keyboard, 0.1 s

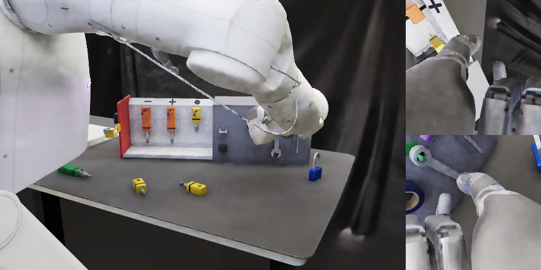R 188 283 932, 48 30 83, 87 -9 -48, 20, tips -42 -85 195, -38 -109 193, -23 -77 97, -3 -80 91, 15 -86 82. L -59 140 1145, 15 76 63, 92 -34 20, 34, tips -44 78 198, -42 118 198, -20 77 100, 0 78 93, 19 82 85. Camera 397, 0 29 96, 100 0 0

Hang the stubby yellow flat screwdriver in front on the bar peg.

R> z2 L> d10 f29 s21 i1 e5 j4 z3
